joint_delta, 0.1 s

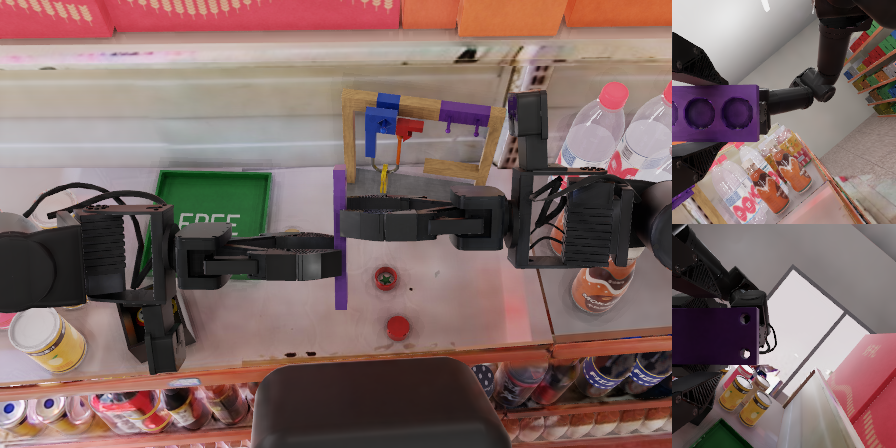R joints 137 -121 -146 -123 -125 42 14, 343 19 256, 0 100 0, 64 0 -77, 74. L joints 99 101 99 -128 -56 -30 32, 312 27 228, -1 -100 0, 65 0 -76, 56. Camera 1 -2 852, 49 4 -87, 2 -100 -4

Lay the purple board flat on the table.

R508520491501500504522501 L499489500503524481491487
